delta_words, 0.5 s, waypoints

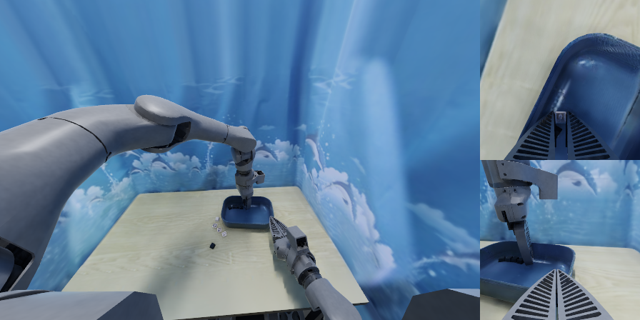R 134 540 391, -22 26 94, 97 0 23, 0. L 27 582 508, 5 100 8, 38 5 -92, 17. Base. Camera 602, -1 51 86, 100 1 0

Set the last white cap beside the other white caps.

R right 0 tipaway 0 L right 1 up 11 away 2 tipaway 0 close 3 B500501501
